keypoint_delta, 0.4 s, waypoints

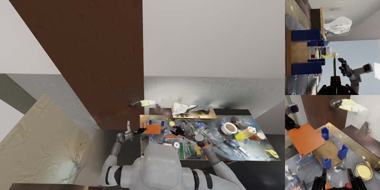R 282 1036 458, -64 51 58, 67 -1 75, 44. L 23 1082 482, 93 -3 37, -3 -100 -2, 3. Camera 1197, -1 76 65, 100 1 0

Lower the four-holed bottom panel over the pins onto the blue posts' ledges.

R502501500503499505498500498 L540500561500506498500497498
